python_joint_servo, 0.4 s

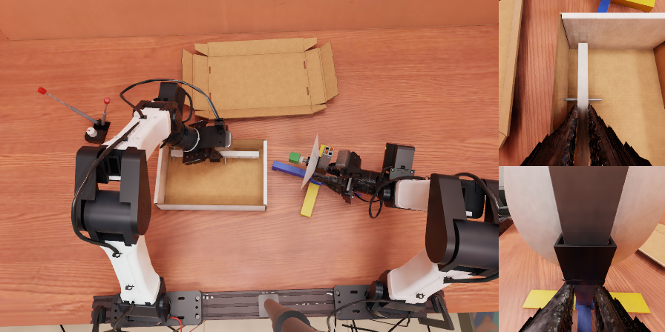R joints -9 104 30 13 -71 -59, 296 -139 65, 32 90 -28, 94 -34 0, 20. L joints -6 119 77 -45 35 86, 368 112 38, -3 -58 -81, -100 5 0, 14. Camera 38 30 885, 33 0 -95, -3 -100 -1
right.servo_j([-0.162, 1.816, 0.525, 0.224, -1.240, -1.035])
right.gripper.move(0.020)
left.servo_j([-0.111, 2.084, 1.338, -0.782, 0.612, 1.497])
left.gripper.move(0.014)

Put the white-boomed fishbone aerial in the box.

right.servo_j([-0.163, 1.815, 0.520, 0.219, -1.241, -1.041])
right.gripper.move(0.009)
left.servo_j([-0.106, 2.081, 1.343, -0.781, 0.619, 1.501])
left.gripper.move(0.000)
